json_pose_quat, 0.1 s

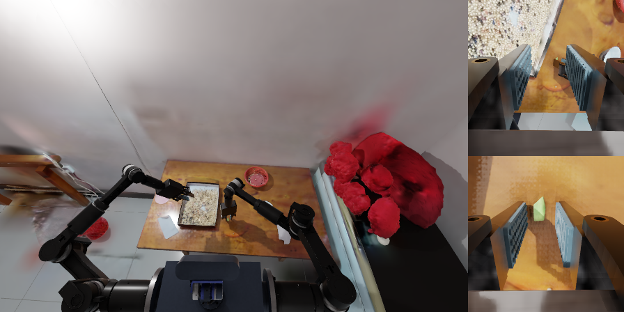R 449 -36 25, 0 1 -100, 26 -96 -1, 24. L 475 186 268, 17 -49 -86, 29 -80 52, 29. Camera -46 -56 1266, 64 -1 -77, 1 -100 2
{"right": {"position": [0.449, -0.036, 0.025], "rotation": [0.003, -0.991, -0.133, 0.000], "gripper": 0.024}, "left": {"position": [0.475, 0.186, 0.268], "rotation": [0.265, 0.949, 0.167, 0.046], "gripper": 0.029}}

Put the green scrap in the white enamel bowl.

{"right": {"position": [0.449, -0.036, 0.024], "rotation": [0.003, -0.991, -0.134, 0.000], "gripper": 0.026}, "left": {"position": [0.473, 0.185, 0.267], "rotation": [0.266, 0.949, 0.166, 0.043], "gripper": 0.030}}
